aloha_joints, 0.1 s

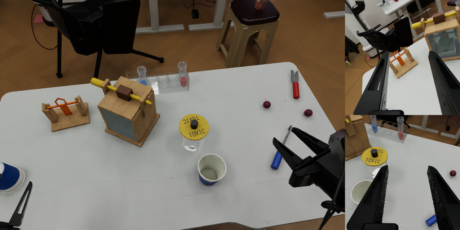R joints 20 57 -37 -3 -3 -2, 250 -251 273, 93 29 -24, 31 -95 4, 46. L joints -7 49 -20 -30 -10 25, 235 270 283, 95 -32 4, -28 -86 -43, 45. Camera 74 13 688, 54 -9 -84, -16 -99 0
[-0.114, 0.859, -0.345, -0.516, -0.180, 0.444, 0.48, 0.346, 0.993, -0.653, -0.049, -0.046, -0.036, 0.48]

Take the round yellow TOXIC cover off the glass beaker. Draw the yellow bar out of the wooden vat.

[-0.122, 0.983, -0.413, -0.570, -0.213, 0.526, 0.48, 0.386, 1.152, -0.777, -0.006, -0.027, -0.032, 0.48]
